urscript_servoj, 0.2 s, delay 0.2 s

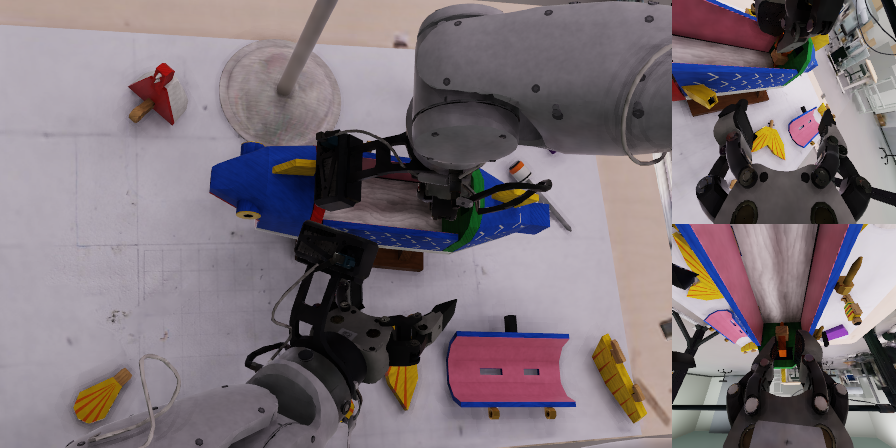R joints 6 -84 -46 -76 -2 -10 63, 383 -131 135, -2 -30 -95, 99 -11 1, 24. L joints 69 -66 -9 -86 21 10 18, 279 -87 124, 58 -73 -36, -43 -65 62, 89. Camera 147 199 852, 26 -28 -92, -8 -96 27
servoj([0.1121, -1.4592, -0.7960, -1.3312, -0.0407, -0.1770, 1.1068]) # right
rq_move(204) # right
servoj([1.2035, -1.1491, -0.1650, -1.5032, 0.3627, 0.1663, 0.3146]) # left
rq_move(67) # left

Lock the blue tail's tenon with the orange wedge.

servoj([0.1831, -1.4470, -0.7639, -1.4099, -0.0002, -0.1599, 1.1495]) # right
rq_move(203) # right
rq_move(66) # left
